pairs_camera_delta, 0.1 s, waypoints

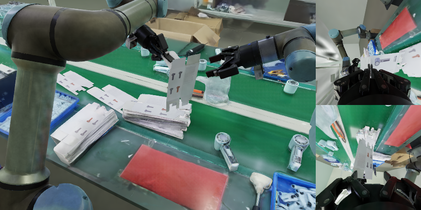R 176 -132 783, -83 19 52, -29 66 -69, 88. L 46 -172 842, 65 68 -32, -18 55 81, 2. Camera 729, 0 -77 -64

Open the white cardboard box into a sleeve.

R: position x=+0 y=+0 z=-1 rotation rx=+0.2 ry=-0.2 rz=-0.1 | L: position x=+6 y=+3 z=-17 rotation rx=+0.5 ry=+0.4 rz=+1.2 grip=-2
